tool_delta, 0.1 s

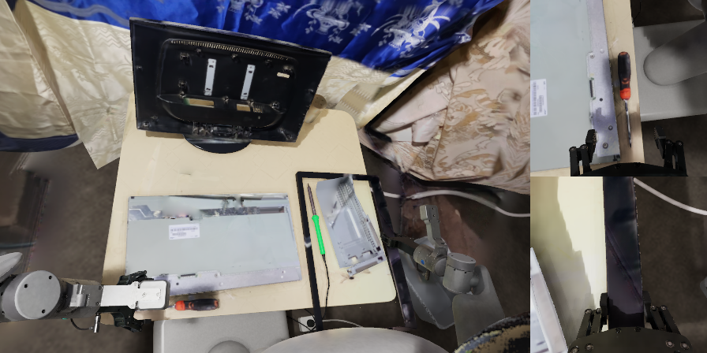R 666 837 256, -4 82 57, 100 0 8, 40. L -48 713 41, 57 82 4, 8 0 -100, 70. Camera 856, 25 87 43, 96 -28 0

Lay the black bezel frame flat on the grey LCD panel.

R519499491500500500460 L500500500500500500501
